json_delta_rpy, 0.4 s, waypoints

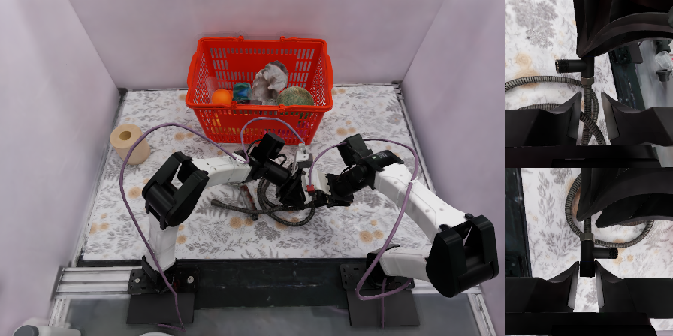R 200 -177 106, 3 52 -85, 99 9 9, 26. L 206 -106 92, -36 -85 -39, -87 15 47, 34. Camera -185 28 947, 51 1 -86, -1 -100 -3

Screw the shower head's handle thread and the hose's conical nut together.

{"right": {"position": {"x": -31.4, "y": -20.7, "z": -41.7}, "rotation": {"roll": 15.4, "pitch": 1.9, "yaw": -6.9}, "grip": 0.00}, "left": {"position": {"x": 25.9, "y": 17.2, "z": 17.8}, "rotation": {"roll": 9.5, "pitch": 5.1, "yaw": 9.6}, "grip": 0.39}}
